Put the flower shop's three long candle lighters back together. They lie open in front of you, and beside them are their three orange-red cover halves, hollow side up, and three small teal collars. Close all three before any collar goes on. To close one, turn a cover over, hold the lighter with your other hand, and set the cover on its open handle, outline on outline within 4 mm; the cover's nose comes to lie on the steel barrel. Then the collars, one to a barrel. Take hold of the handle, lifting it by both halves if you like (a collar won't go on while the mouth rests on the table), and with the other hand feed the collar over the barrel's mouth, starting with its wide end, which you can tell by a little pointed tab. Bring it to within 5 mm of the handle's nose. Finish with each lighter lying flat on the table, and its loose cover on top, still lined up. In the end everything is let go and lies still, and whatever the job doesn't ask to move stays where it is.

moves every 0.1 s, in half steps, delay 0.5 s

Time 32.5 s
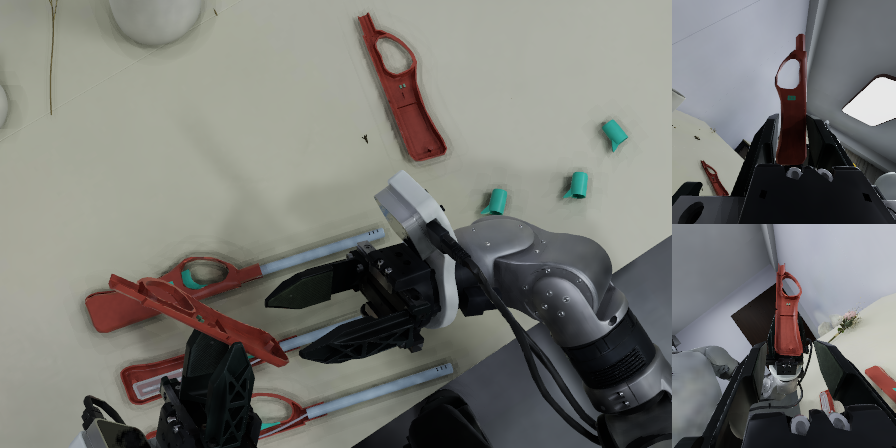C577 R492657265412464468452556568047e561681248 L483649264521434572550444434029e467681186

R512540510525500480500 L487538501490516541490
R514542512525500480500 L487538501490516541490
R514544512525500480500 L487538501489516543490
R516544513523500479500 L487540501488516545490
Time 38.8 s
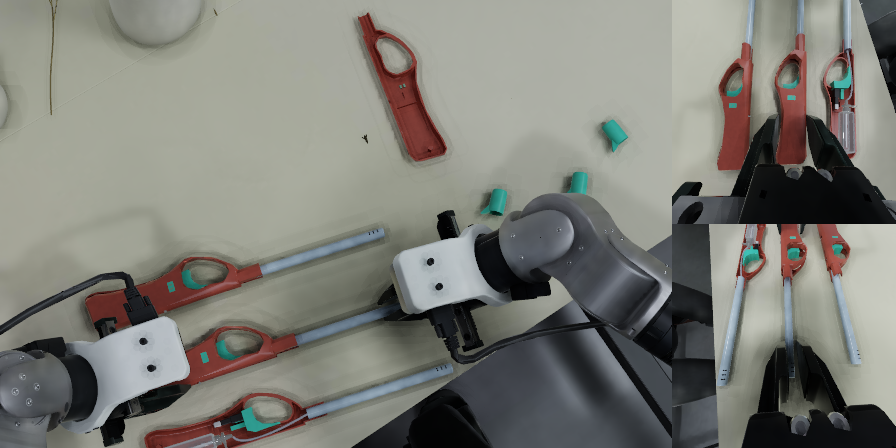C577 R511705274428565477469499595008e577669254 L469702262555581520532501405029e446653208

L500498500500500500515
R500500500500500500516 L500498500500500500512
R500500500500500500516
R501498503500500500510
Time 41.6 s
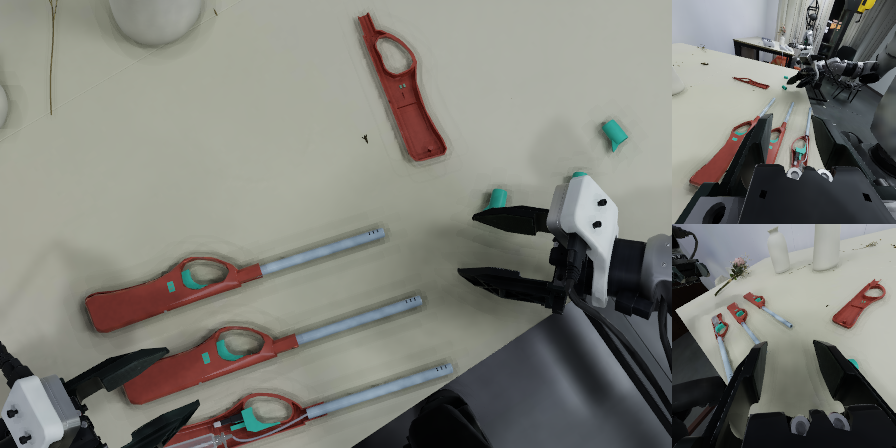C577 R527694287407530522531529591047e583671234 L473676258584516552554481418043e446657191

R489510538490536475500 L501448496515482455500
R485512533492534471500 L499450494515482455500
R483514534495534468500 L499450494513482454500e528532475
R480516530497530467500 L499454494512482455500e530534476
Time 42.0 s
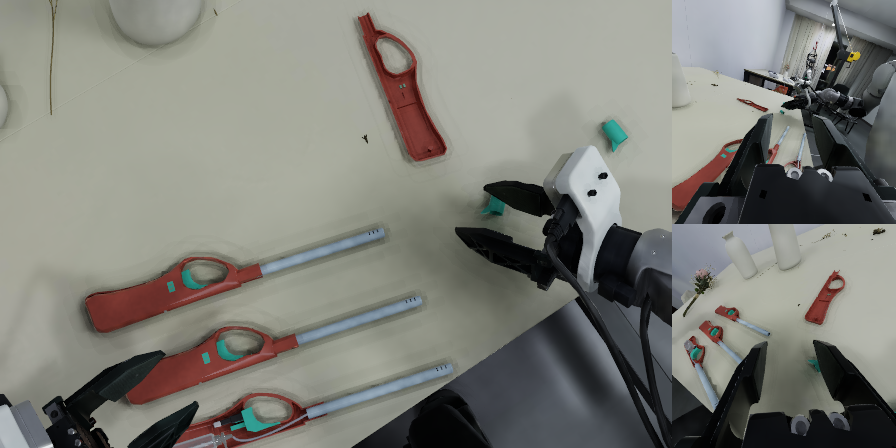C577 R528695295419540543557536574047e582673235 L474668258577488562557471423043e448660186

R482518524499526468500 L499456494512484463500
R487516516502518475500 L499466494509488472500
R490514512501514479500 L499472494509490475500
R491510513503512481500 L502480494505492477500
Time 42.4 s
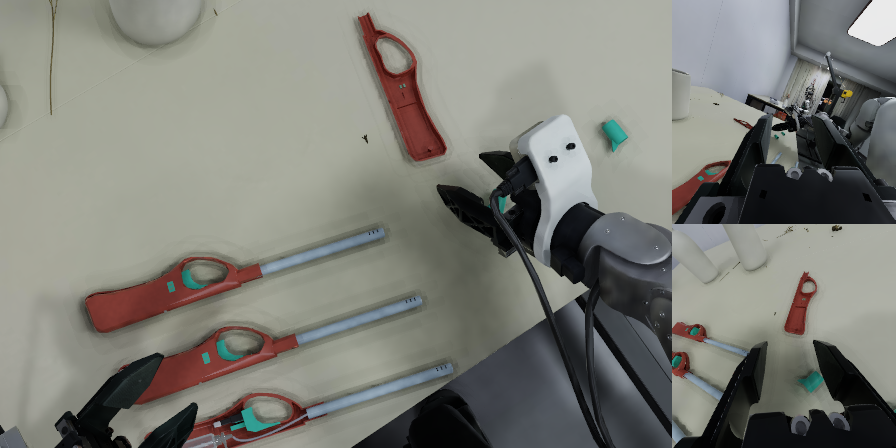C577 R527696303435551557575530559047e577676240 L474661257566467567557463426043e450664182

R488508514502512482500 L502482494504492479500
R490506512503510485500 L502484494503494481500
R492506509502508487500 L502486494504494483500
R489506510503508488500 L501486496505494482500e523522494
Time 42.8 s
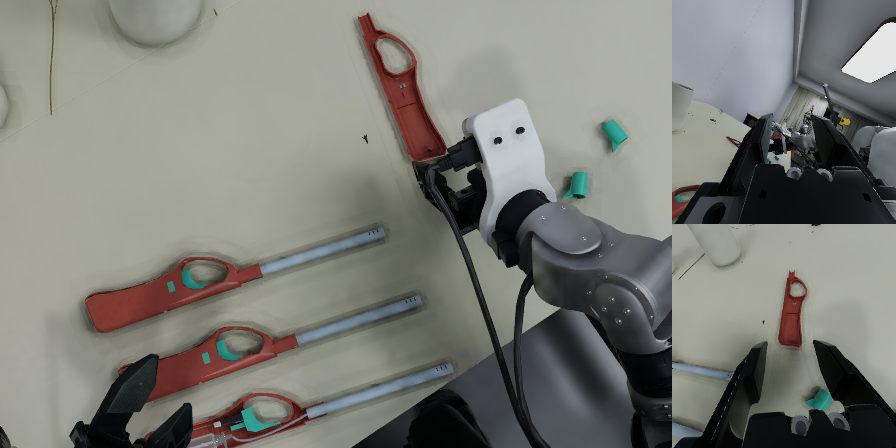C577 R523698309456561566588516544047e565680247 L474654256548448570554455429043e455669179

R488504511503508488500 L503484495506494480500e528524494
R488502507503504492500 L505490496503498485500
R493498503 L508496495
R494498498 L505502496
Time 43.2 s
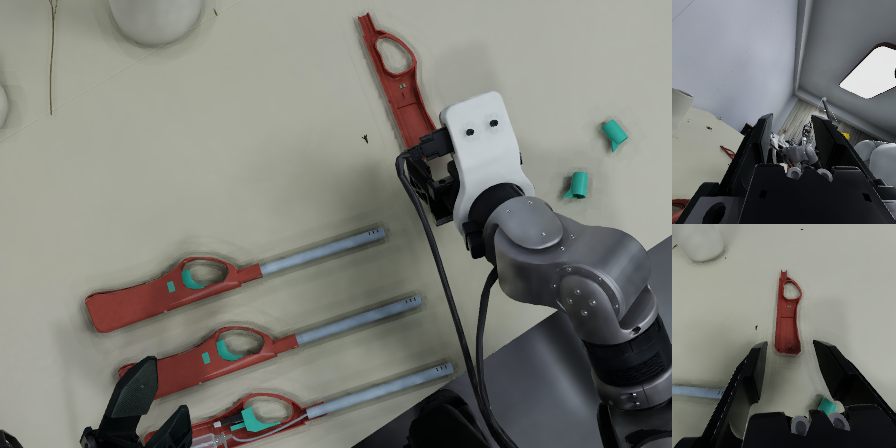C577 R522699311467564570593507537047e560681249 L474650256539441571552451430043e458671178

R494498498 L505504496
R493498500 L504504498
R493498500 L504504498
R496496499 L504502498
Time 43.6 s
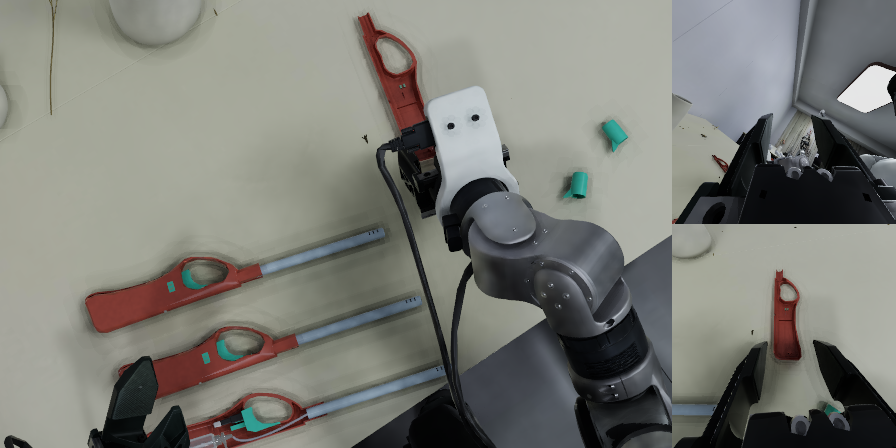C577 R521700313474565571594501533047e556682250 L473648256530435570550448430043e461674177

R497496501 L504502498
R497496501
R497496501
R497496501
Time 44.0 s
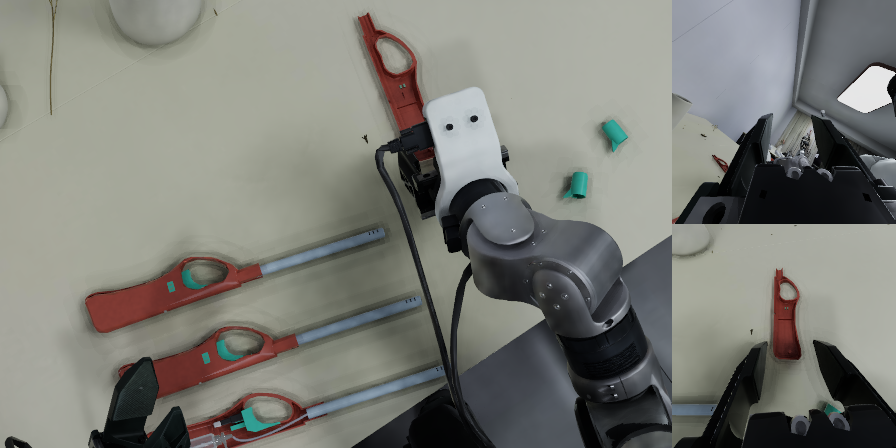C577 R521701313475565571594500533047e556682250 L474648255530435570550448431043e461674177

hold
hold
hold
hold
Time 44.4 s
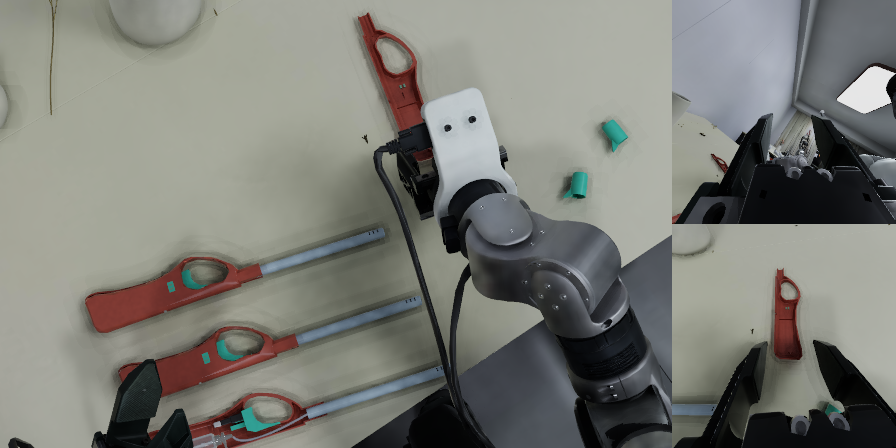C577 R520701313475565571594500533047e556682250 L474648255530436570549447431043e461674177

R500506500
R500510500
R501522498
R506534499
R504532501
R504524501
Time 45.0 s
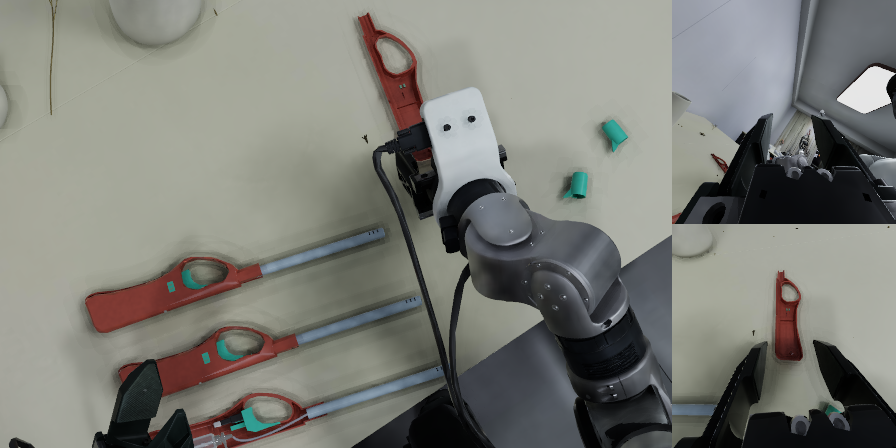C577 R520700313474565572594500533047e556682250 L474648255530436570549447431043e461674177

R504516501
R507510500
R507506500
R507506500 Le510508499
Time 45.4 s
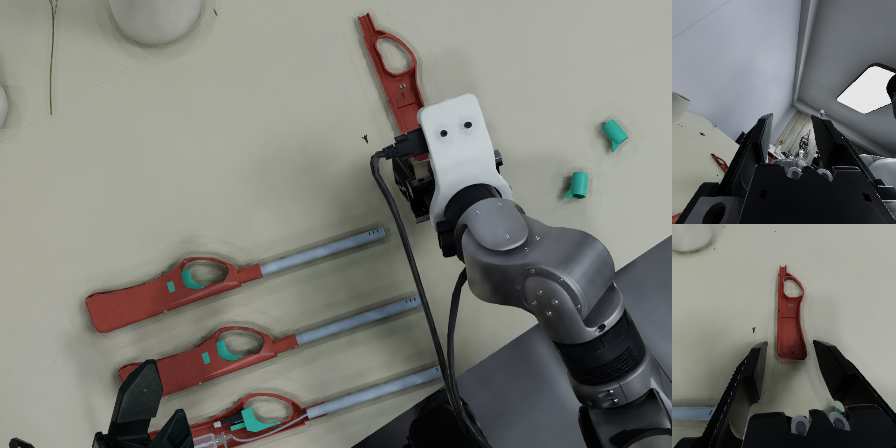C577 R520703313474564572594501534047e557682249 L474648255530436570549447431043e461674177

R507506500499502497472 Le510508499
R507504500499502497472
R506504499498502499484
R503504499498502499490
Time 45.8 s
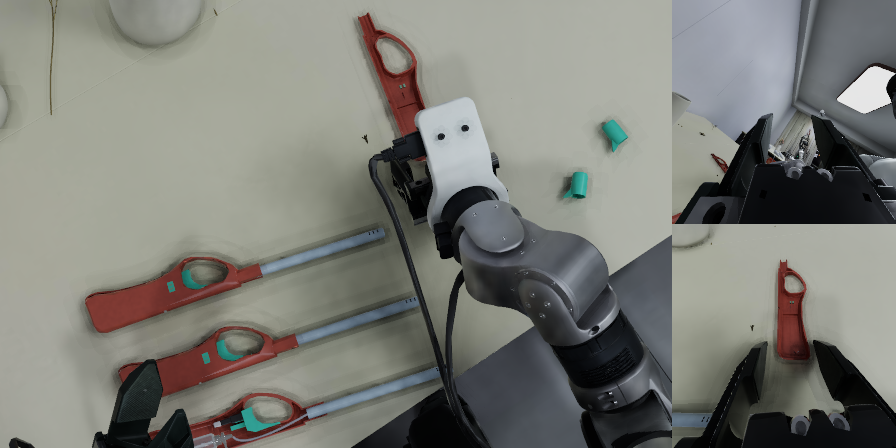C577 R519705313473564572594501534047e558682249 L474648255530436570549447431043e461674177

R501494498498500499490 L501500503
R501486496497498501490 L502498504
R494468487498492511490 L506498506
R484454480499484521490 L507498507
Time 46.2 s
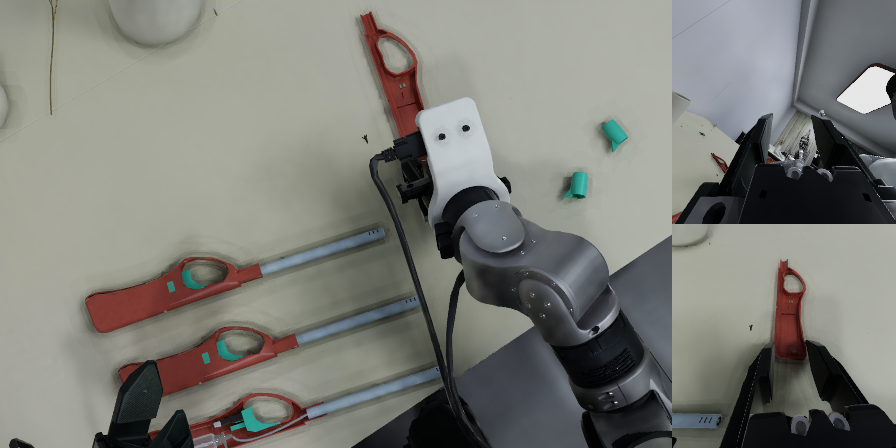C577 R520705313474564572594501534031e558682248 L474648255530436570549447431043e462675177

R477446473502476530490 L511498509
R474450464500472533490 L513496509
R469450460499470538490 L513496509
R467448459500468540490 L512496508
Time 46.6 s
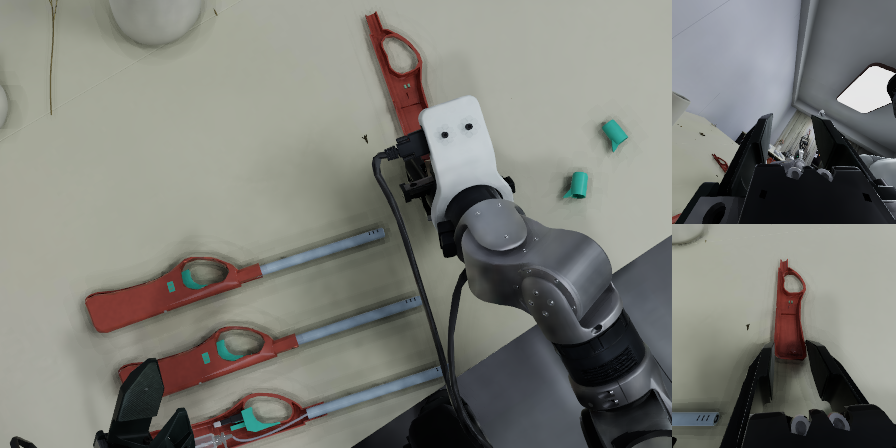C577 R521705313475565572594500533031e558682249 L474648255530436570549447430043e462675177

R469448460500468540490 L512496508
R469444460502468542490 L512496508
R469444460502468542490 L513496509
R471444460502470542490 L513496509
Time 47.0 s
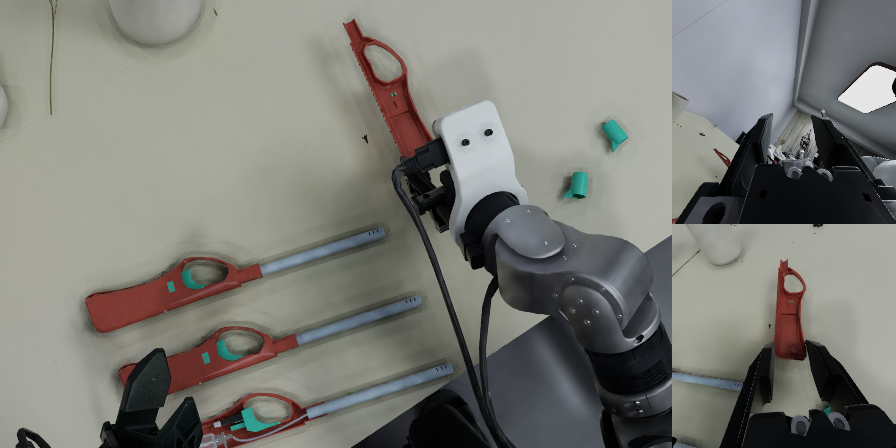C577 R518697308456561566588515545031e562681247 L476648257530436571549447431043e463676178

R471444460500470540490 L513496509
R473444461500470540490 L513496509
R475446462500470540490 L513496509
R477450461498470539490 L513496509
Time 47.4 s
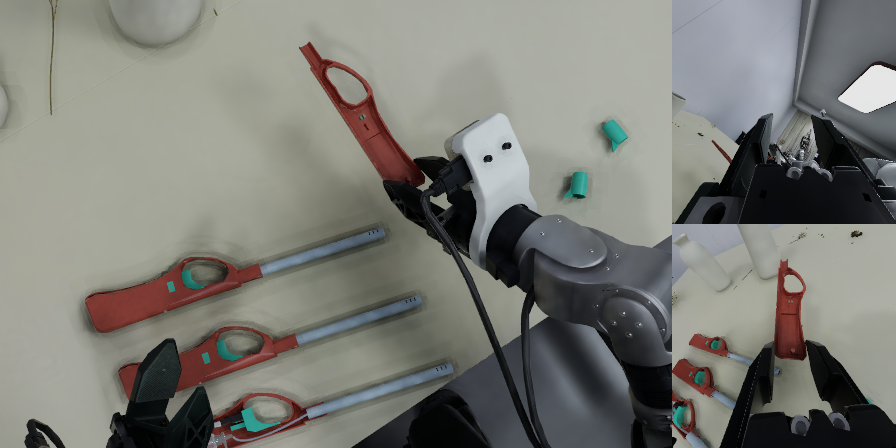C577 R513691301435551557575532558031e566681245 L477647258530436571549447431043e463677180

R477450461498470539490 L513494509
R478450460498470539490 L513496509
R477450459498470539490 L513496509
R478452457497470541490 L513496509
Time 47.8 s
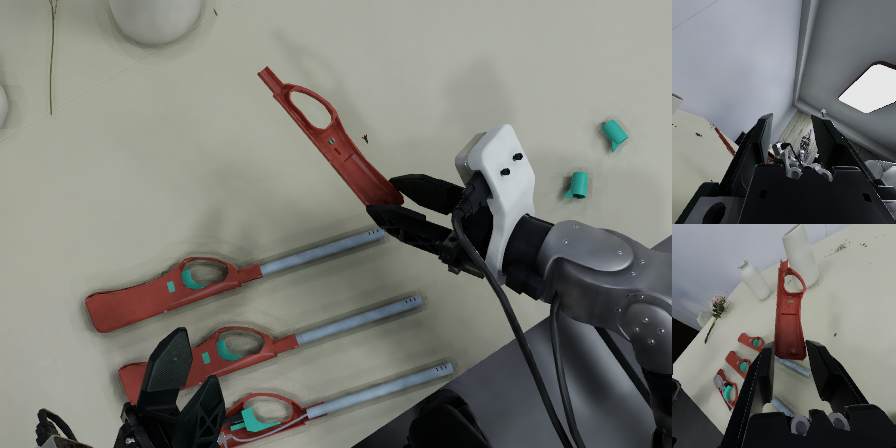C577 R509683294416534543554547569031e570680243 L479647260530436571549447431043e464678181

R478452457497470541490 L512496510
R478450460497470541490 L512496510
R478450460498470539490 L512498510
R478452460498470539490 L511498509
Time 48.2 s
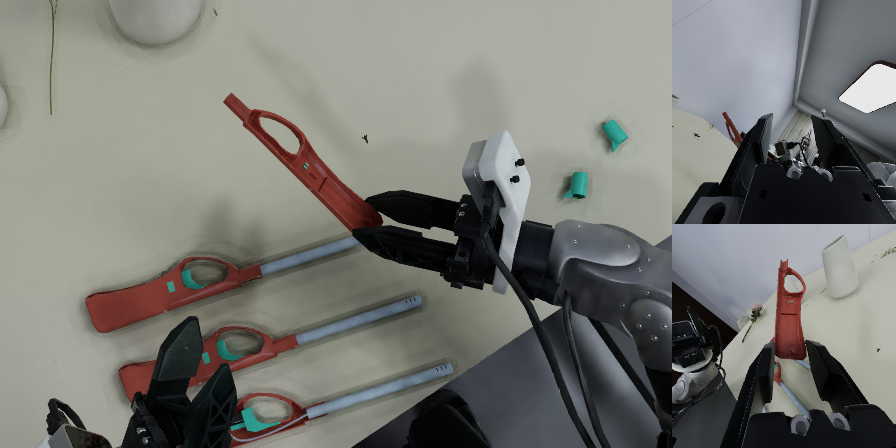C577 R504674287404511524526558577030e570680242 L481646262530436571549447431043e464679184

R481454459498470537490 L512498508
R484458463497472534490 L512498508
R488468471497478527490 L510498507
R489472476497484522490 L508498505
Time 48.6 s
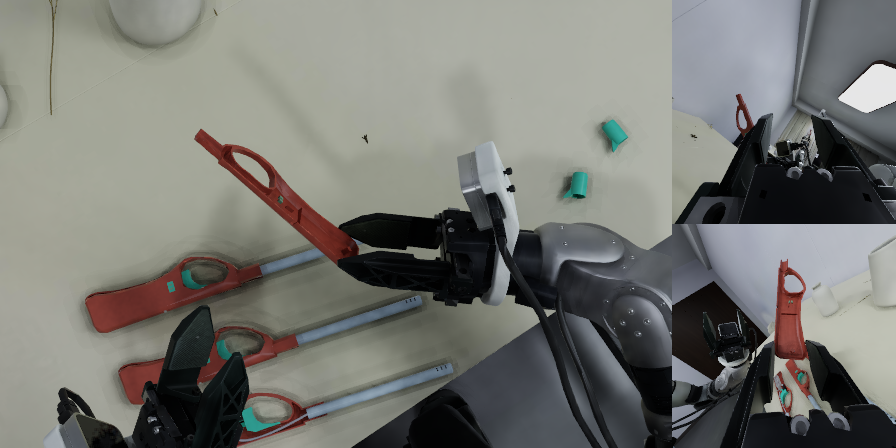C577 R500666280401489507498562579030e568681242 L483645264531436570549447431043e465680185

R491476480500486519490 L507498504
R492478483500486519490 L507498504
R493480486499488516490 L507498504
R493482486498490513490 L507498504
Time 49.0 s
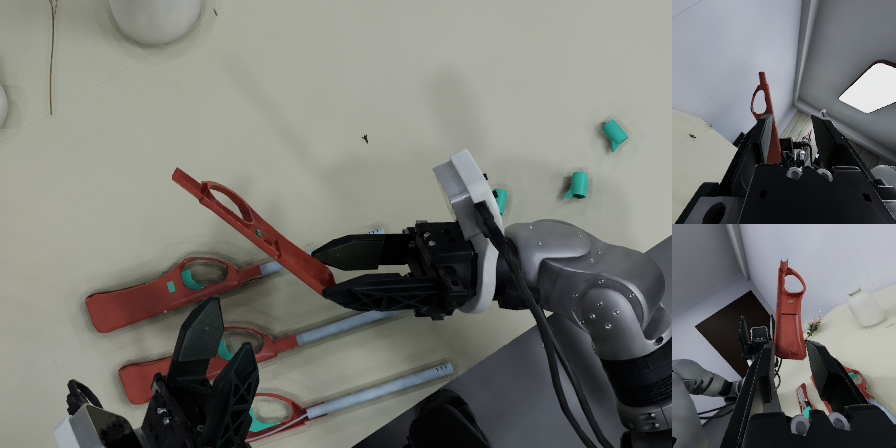C577 R497659274405469491473560576030e564682243 L485645265530436570549447431043e465681187

R496486488499494509490 L505500503
R498486489498492511490 L506500502
R496484488500492512490 L506500502
R497484491500492512490 L506498502
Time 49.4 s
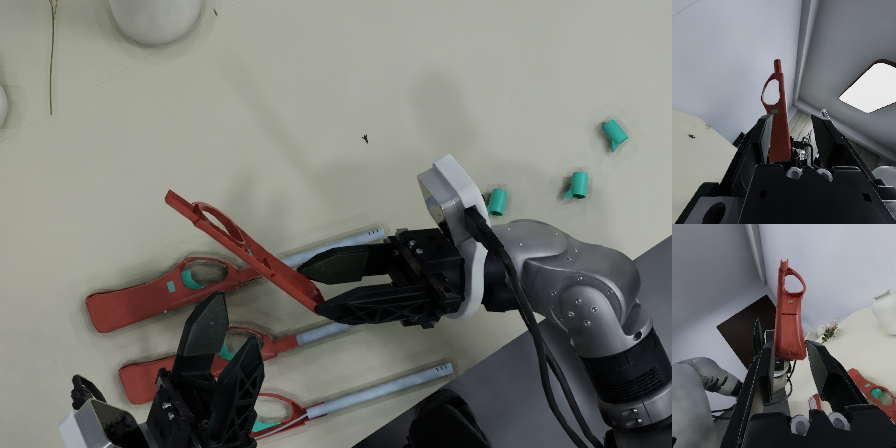C577 R495655271410460483461557573030e562683244 L485645266531436571549447431043e466681188

R497490493500494507490 L504498501
R499494497
R499496497
R499494497
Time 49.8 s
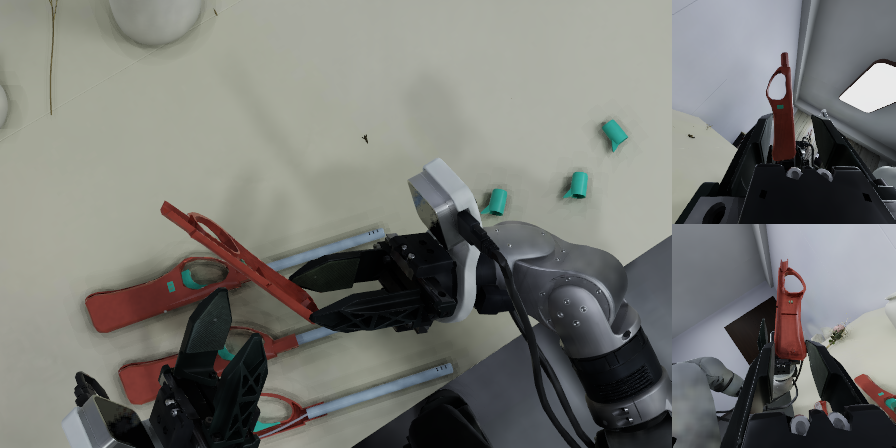C577 R494654269413455480456555571030e560683244 L486645266531436571550447431043e466681188

R499494497
R499494497
R501496498
R501496498
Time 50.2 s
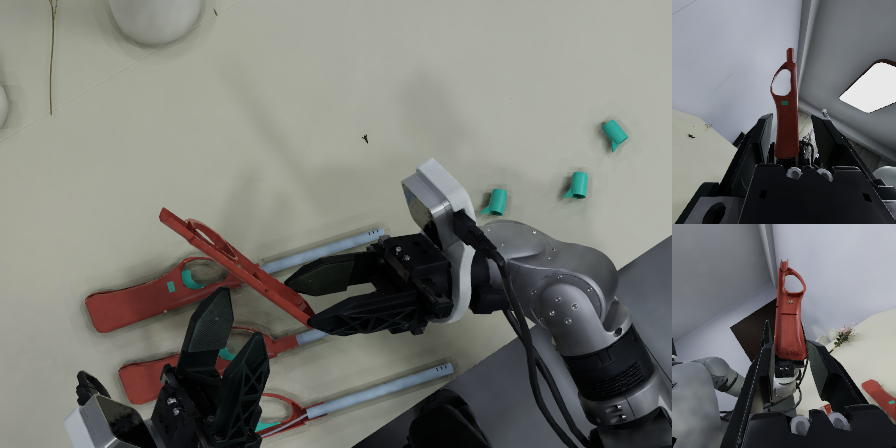C577 R494653268415453478453554570030e559683245 L486645266530436571550447431043e466681189

hold
hold
hold
hold
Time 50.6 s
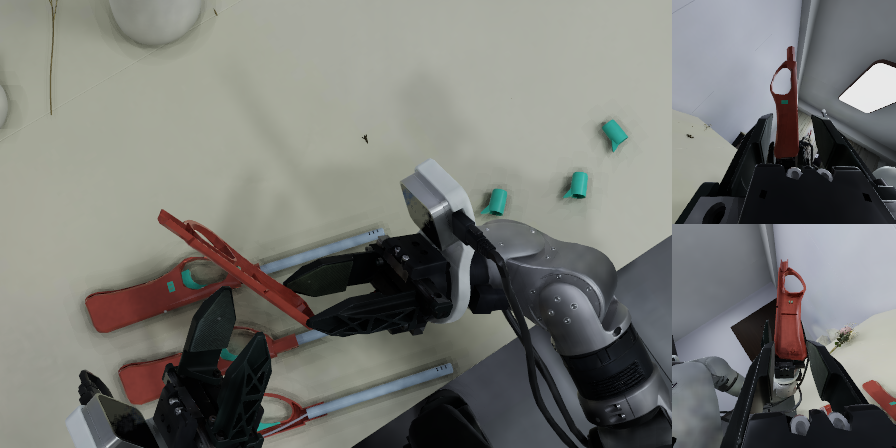C577 R494653268415453478452554570030e559683245 L486645266530436570549447431043e466681189

L502500504
L506498509
L511500517495500497500
L514502523493500496500
L513502520493500496500
L512504518495500497500
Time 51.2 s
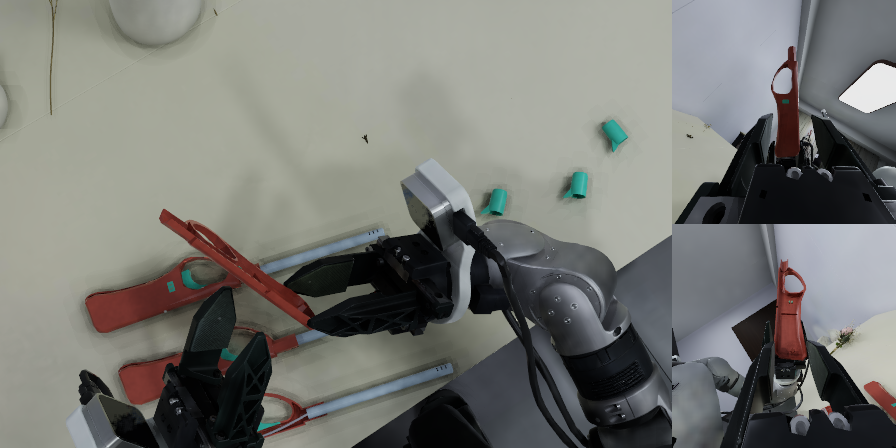C577 R494652268415452477451553569030e559683245 L486644266530436570549447431043e466681189

L506506509
L504504505
L502504501
hold
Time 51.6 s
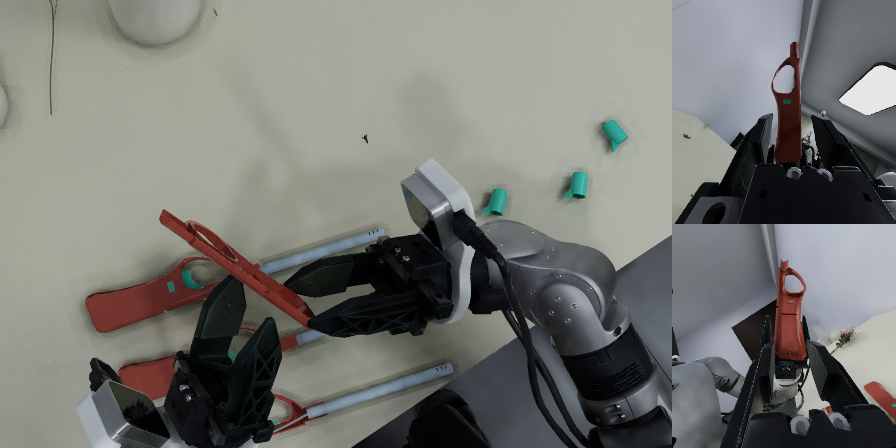C577 R494652268415452477451553569030e559683245 L488643269529436571548446431043e467682191

L500502500497500501474
L498502499497500501474
L498502499500500500483
L498502499500502500488
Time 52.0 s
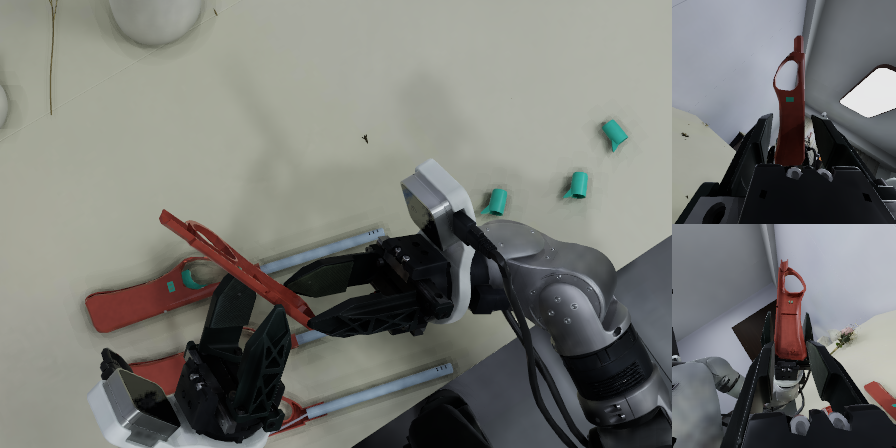C577 R494652268415452477451553569030e559683245 L489644270528436572547444432043e468683193

R501502503500502500518 L498502499500502500488
R501502503498502499518 L500502500500500500488
R512506508498502496513 L497502498
R523510513497500493500 L495502497
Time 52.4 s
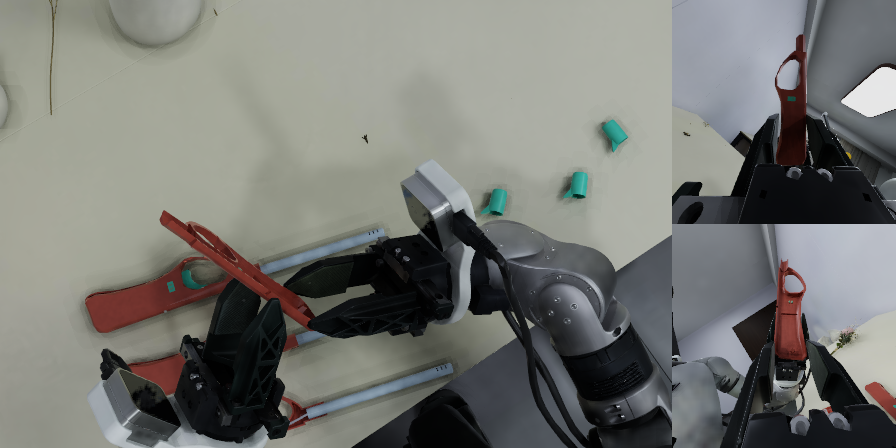C577 R494652268415452477451553569030e559683245 L489644270528437572548444432029e468682193

R531520511502498487477 L491510492497504508490
R534528510505498484476 L487518487496508517490
R528536501512498482486 L488530482493512529490
R521540497519498479500 L487536484491514535490
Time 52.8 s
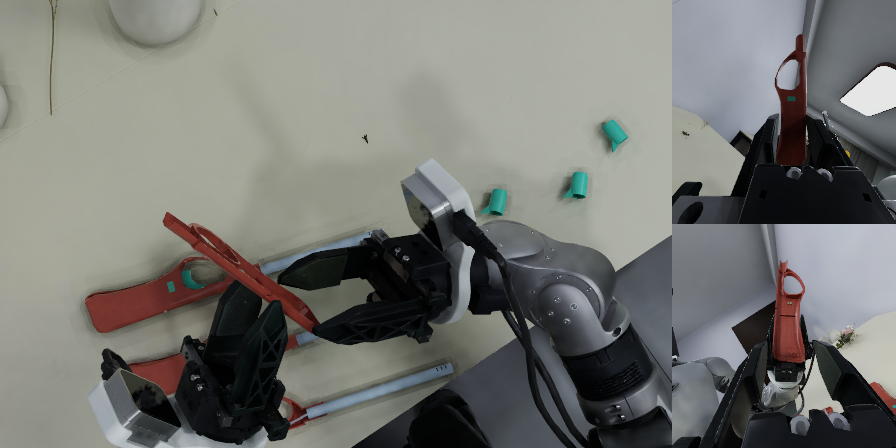C577 R494652268415452478451553569046e559683245 L490644270529437572547444432029e468682193

R516542494521498478500 L488540485491516539490
R514542493524498478500 L487540487491516539490
R514542490524498478500 L487540487491516539490
R514542490524498478500 L487540484493516541490
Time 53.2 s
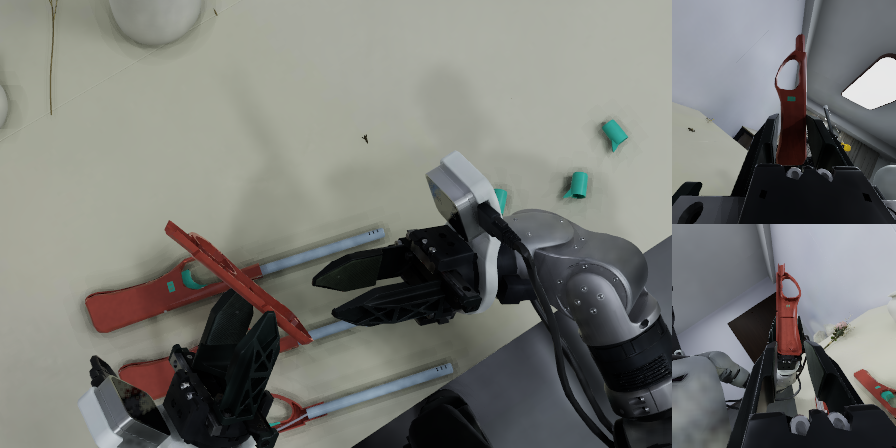C577 R499655269412459476455555571025e564681246 L488647268536441572550446432029e465680190

R515542491524498478500 L487540484492516542490
R515542491526496479500 L485542486493516543490
R515540491526496479500 L484542487492516545490
R515542491524498478500 L484544487492516542490
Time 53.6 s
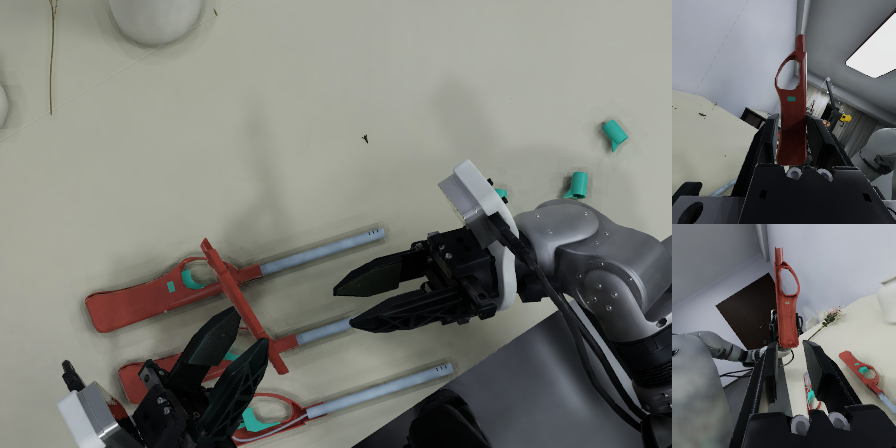C577 R502662268408474470461551577024e569679247 L487654265555456571554454429029e457674187

R517542492524498478500 L484546485489514543490
R517542492524498478500 L483544486492514542490
R517540492526496479500 L481544485492514545490
R517542492524496478500 L482544488492514545490
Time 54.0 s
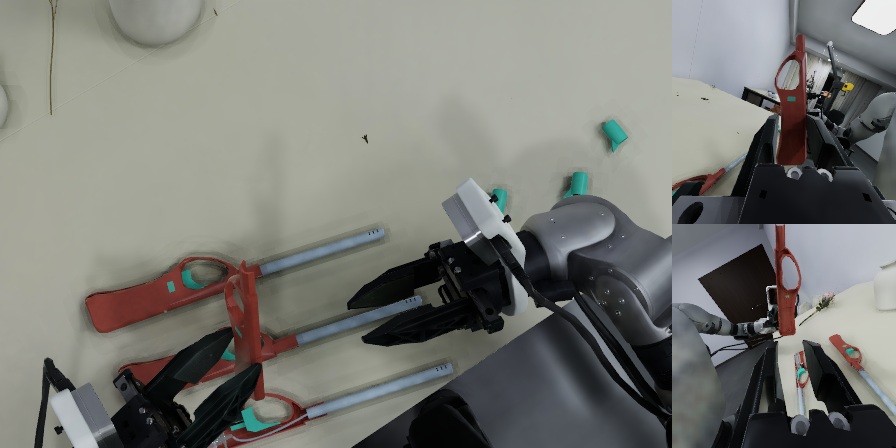C577 R504668267407488467465545582024e572677247 L486661262570473566556463426029e453668186

R517542492524498478500 L480544487490514544490
R517542492524498478500 L480544487490514544490
R516542494527498477500 L478544486490514544490
R517542496527498477500 L478544486490514544490
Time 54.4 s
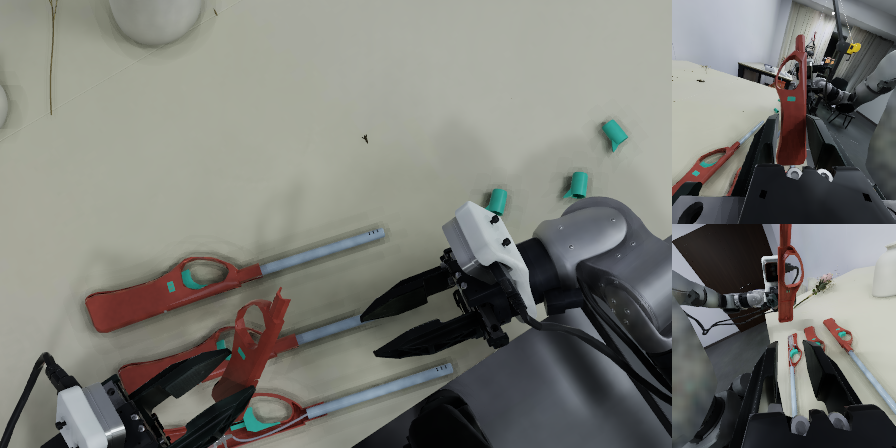C577 R507675265407507464469536588024e576674246 L484670259582499557555474421029e449663187

R518542495527498477500 L475544486492514545490
R518542495524498478500 L475542486492514545490
R518542495524498478500 L477542487492514545490
R519542496525498476500 L478542486492514545490
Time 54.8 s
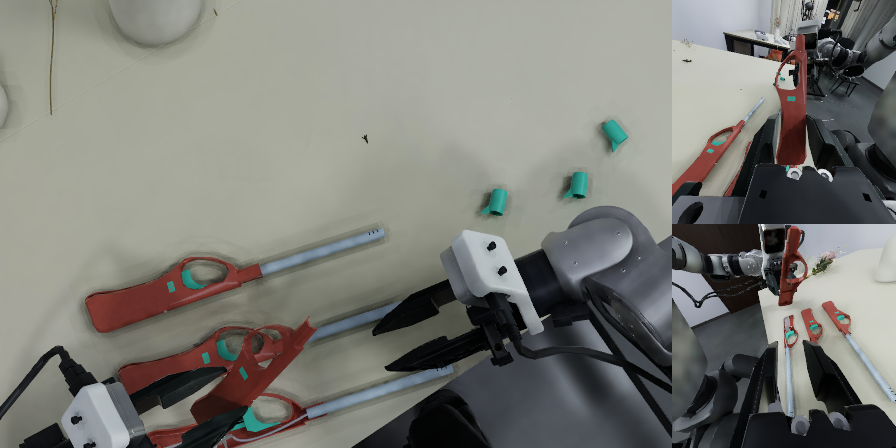C577 R509682263410523464471528591024e579672245 L483678256585523547551484416029e447659189

R519542496525498476500 L477540487493514543490
R517538496523498479500 L479536489494512539490
R514530497517498485500 L480526494495508530490
R513524499516500487500 L482520495495506526490
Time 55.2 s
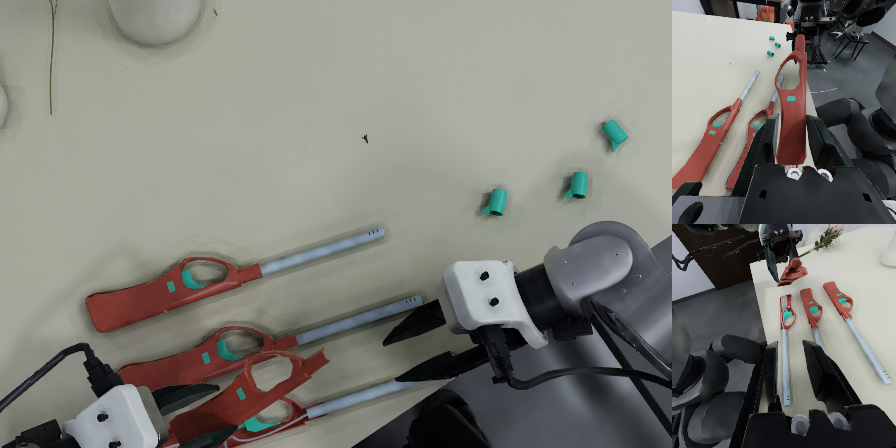C577 R511688262414538466472519594024e581671244 L481685253581544538546490412029e445656190

R513522499513500487500 L482516498497506522490
R513520499512500489500 L484514499499506521490
R512520500509500489500 L484512502500504519490
R512516500508500491500 L486508503501502517490
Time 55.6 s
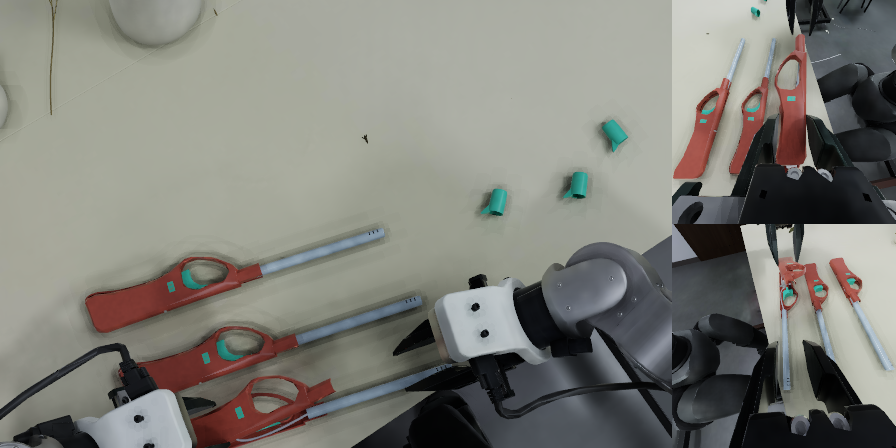C577 R514695260420553471471509595024e583669243 L478693250570566526538497407029e445654192

R512516500508500491500 L488506504502502516490
R512516500509500489500 L488506504502502516490
R509514501507500493500 L488502507502500511490
R508510503504500493500 L489498510503498507490
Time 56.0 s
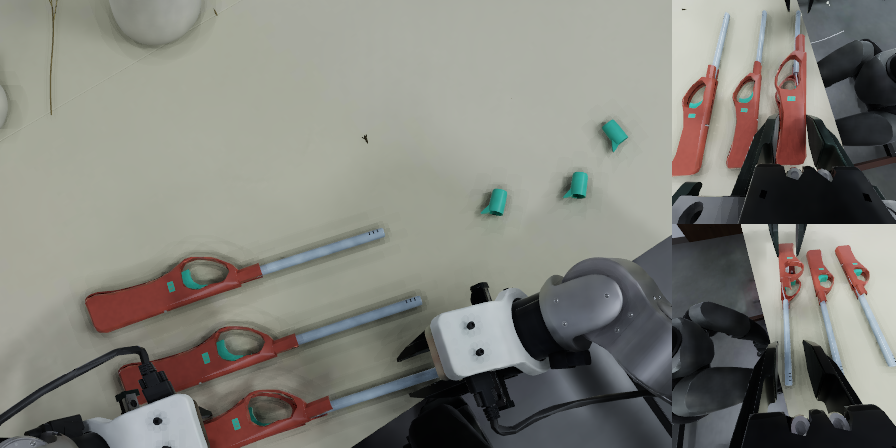C577 R515698259424559474471504596024e584668242 L477697248563575520533498406029e444653194

R508508503 L491494511
R508506503 L491494511
R507504504 L491494511
R507504504 L491494511
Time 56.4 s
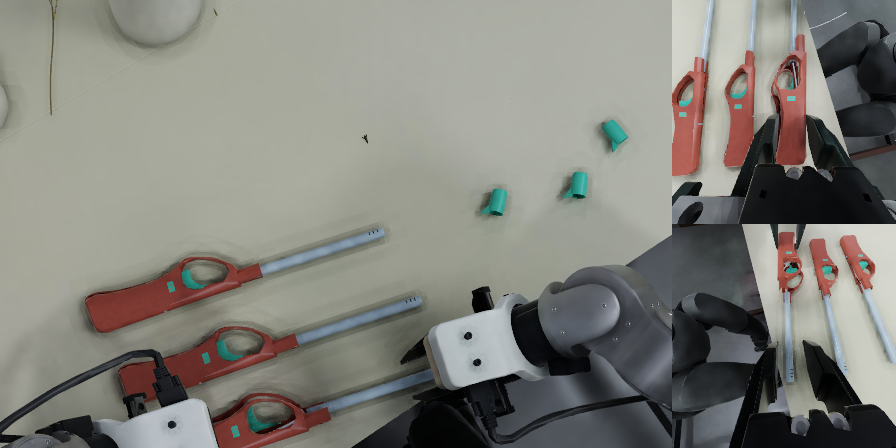C577 R516700259426563476470501595024e585667242 L476700247558580517530498405029e444653194

R505504503 L491494511
R503502502 L493494507
L497496505
hold
hold
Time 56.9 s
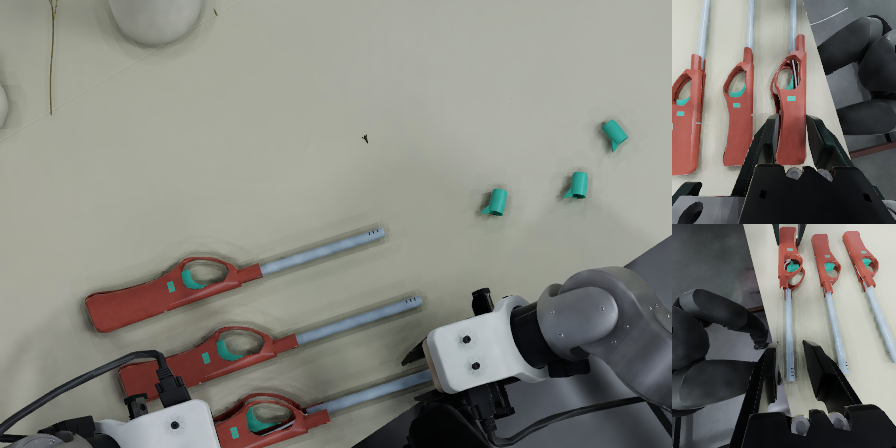C577 R516701259427564477470500595024e585667242 L476700247556581517530499405029e444653194

hold
hold
R500504500 L500502500
R500508500 L500506500499502502490
